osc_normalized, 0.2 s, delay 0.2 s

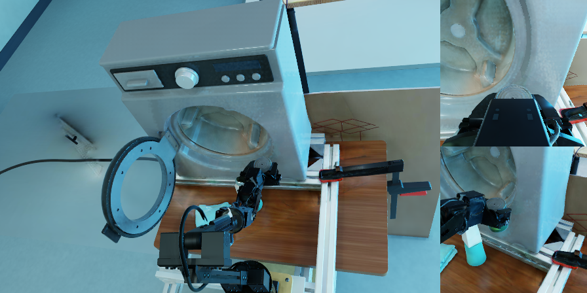R 267 10 166, 94 -1 -33, -2 -100 -2, 42. Camera -197 -253 927, 52 39 -76, 23 -92 -31

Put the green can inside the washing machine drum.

[0.204, 0.225, -0.013, 0.123, 0.127, 0.090, -0.30]
